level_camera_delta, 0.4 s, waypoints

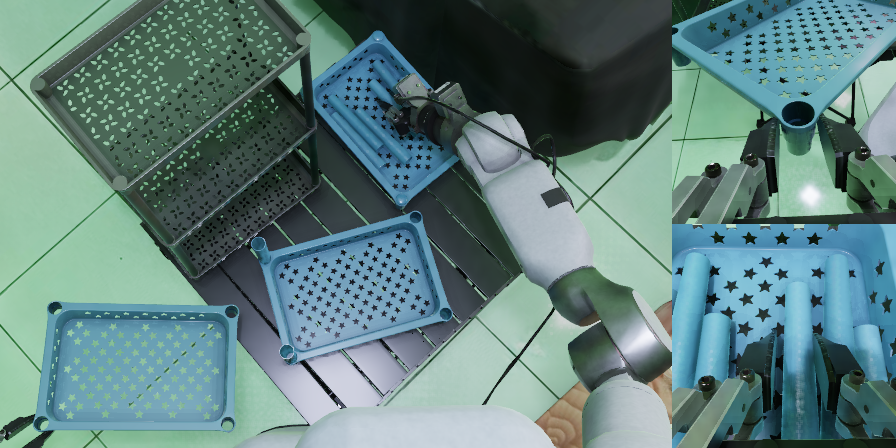R 90 1323 550, -44 72 53, 77 0 64, 26. L -411 1149 -11, 55 64 54, 71 -1 -71, 24. Camera 1340, 0 97 24, 100 0 0

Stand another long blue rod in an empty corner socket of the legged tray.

R500504500500500500474 L500500500500500500476
